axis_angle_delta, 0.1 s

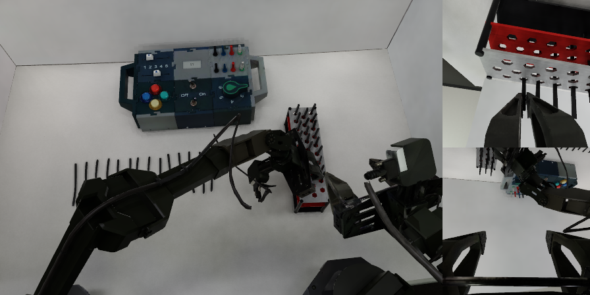R 168 -247 385, 79 22 -57, -23 97 6, 71. L 270 -272 120, -12 -66 -74, 99 -1 -15, 3. Camera -31 -39 931, 43 -2 -90, -9 -100 -2

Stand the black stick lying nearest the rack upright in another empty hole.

right position: 0.0 0.0 0.0
left position: 0.1 0.0 0.0; rotation: -0.05 0.03 1.00 0.5; gripper: 1.6
